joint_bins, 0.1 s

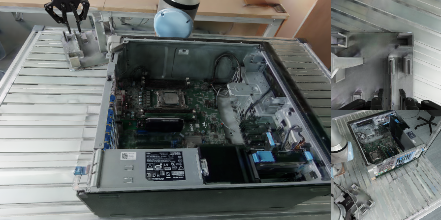R joints -11 -98 136 -129 -89 59, 64 -367 79, 0 0 -100, 36 -93 0, 24. Camera 753 -122 494, -62 10 -78, 6 99 8

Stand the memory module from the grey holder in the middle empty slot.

128 129 128 127 128 128 74
